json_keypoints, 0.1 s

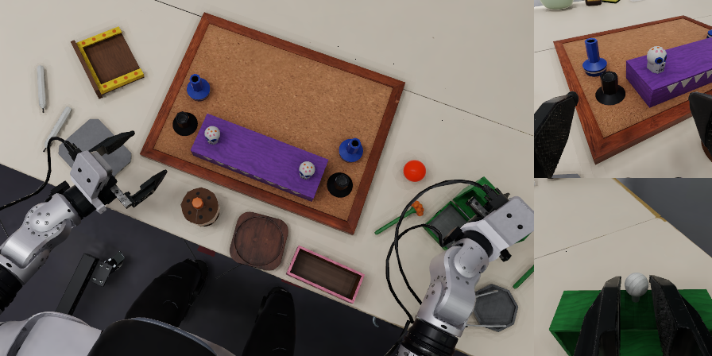R 412 -352 90, 83 -42 -36, -45 -89 0, 21. L 268 214 94, 88 -42 -22, -43 -90 1, 80. Camera 147 -46 849, 21 8 -97, 37 -93 0
{"right": {"points": [311.9, -301.0, 134.0, 420.9, -333.6, 90.5, 402.4, -369.9, 90.4]}, "left": {"points": [162.7, 264.6, 119.9, 246.6, 168.6, 94.1, 289.9, 259.2, 93.1]}}

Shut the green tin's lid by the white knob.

{"right": {"points": [312.0, -300.9, 133.9, 417.9, -339.4, 90.4, 405.4, -364.0, 90.5]}, "left": {"points": [162.7, 264.7, 120.0, 246.3, 168.1, 94.1, 290.2, 259.9, 93.0]}}
